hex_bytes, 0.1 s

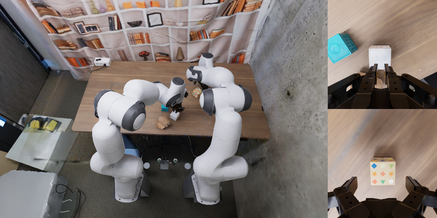R 273 1095 841, 0 100 0, 62 0 -78, 85. L 78 1084 622, 0 100 -1, 84 -1 -54, 13. Camera 1197, 0 86 50, 100 0 0

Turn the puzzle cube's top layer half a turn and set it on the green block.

8008008008008008000058137F68228108007E65C3
